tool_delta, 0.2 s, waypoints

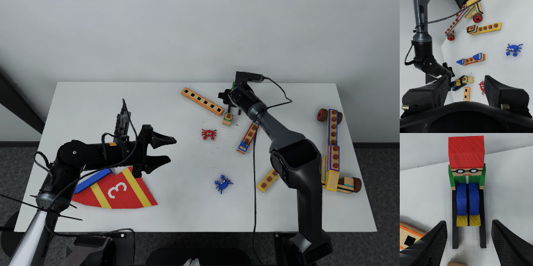R 153 818 531, 9 86 50, 99 -1 -17, 51. L -76 602 234, 81 52 29, -29 77 -58, 53. Camera 884, 1 91 42, 100 -1 0

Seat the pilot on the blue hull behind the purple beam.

R500497510501502499500 L500500500500500500499
